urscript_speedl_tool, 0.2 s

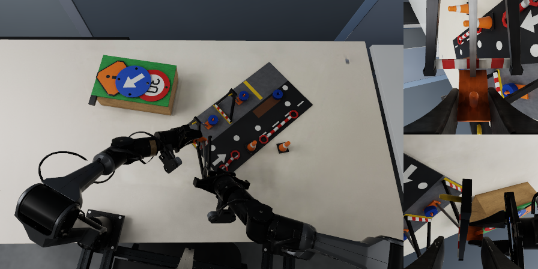R 41 776 132, -36 72 60, -90 -44 -1, 34. L -7 812 249, 85 46 26, -44 89 -13, 28. Camera 970, 1 95 30, 100 -1 0

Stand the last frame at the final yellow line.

speedl(in_tool([0.000, 0.001, 0.034, 0.00, 0.00, 0.00]), a=5) # right
rq_move(169) # right
speedl(in_tool([0.000, 0.000, 0.000, 0.00, 0.00, 0.00]), a=5) # left
rq_move(255) # left
